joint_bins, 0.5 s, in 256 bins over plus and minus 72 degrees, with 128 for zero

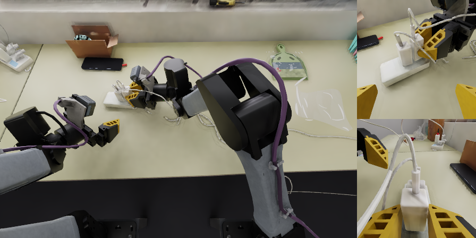R joints 29 136 72 46 -55 -15, 401 163 54, 8 98 -18, 100 -8 1, 25. L joints 28 87 21 26 55 34, 318 225 70, 77 -52 -37, -56 -83 1, 93. Camera 56 4 552, 45 0 -89, 0 -100 0

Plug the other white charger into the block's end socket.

128 132 127 122 130 127 0 128 128 128 128 128 128 255
